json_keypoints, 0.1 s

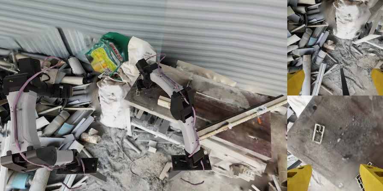R 442 -76 107, 28 5 -96, 25 -97 2, 67. L 272 354 308, 48 1 -88, -1 -100 -2, 94. Camera -162 -33 905, 56 -3 -83, -3 -100 1
{"right": {"points": [408.2, -82.0, 221.6, 431.4, -33.5, 105.8, 453.3, -117.6, 107.6]}, "left": {"points": [214.5, 352.5, 412.6, 271.7, 296.7, 306.4, 273.3, 411.0, 308.8]}}

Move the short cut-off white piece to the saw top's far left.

{"right": {"points": [377.3, -169.2, 245.5, 385.9, -105.7, 133.9, 439.9, -181.5, 133.7]}, "left": {"points": [214.4, 352.4, 412.7, 271.6, 296.6, 306.5, 273.3, 411.0, 308.9]}}
